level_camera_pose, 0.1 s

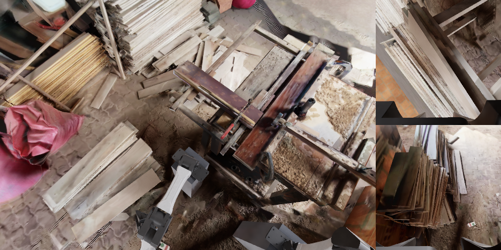R 208 821 -382, -51 64 -57, -74 1 67, 74. L -290 1220 11, -43 45 78, -23 78 -57, 45. Camera 1054, -1 91 41, 100 1 0
R552705154449564443426501567074 L427805253457545578477578443045

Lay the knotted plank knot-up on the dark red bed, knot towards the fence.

L425815255439524576497595468045
